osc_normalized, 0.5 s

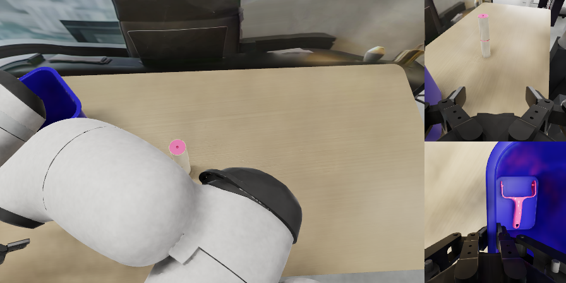R 446 358 230, 6 4 -100, 77 63 8, 7. L 256 363 241, 29 -77 -57, -94 -35 0, 85. Camera 174 -38 862, 37 -1 -93, -3 -100 0

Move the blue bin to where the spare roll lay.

[-0.007, 0.003, 0.049, 0.016, -0.001, 0.017, -0.41, 0.000, 0.000, 0.000, 0.000, 0.000, 0.000, -1.00]
